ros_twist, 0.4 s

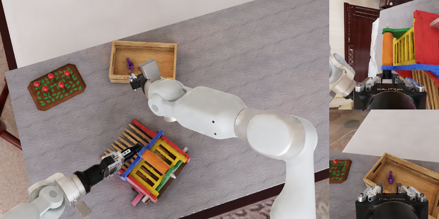R 746 -34 171, 66 20 -72, 25 -97 -5, 29. L 483 18 212, 36 -91 -23, -15 19 -97, 23. Camera 164 15 1458, 32 -8 -95, -25 -97 0

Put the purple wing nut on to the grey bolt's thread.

right_twist: {linear: {x: 0.040, y: 0.005, z: -0.024}, angular: {x: -0.05, y: -0.05, z: -0.06}}
right_gripper: {position: 0.028}
left_twist: {linear: {x: 0.000, y: 0.000, z: 0.000}, angular: {x: 0.00, y: 0.00, z: 0.00}}
left_gripper: {position: 0.000}
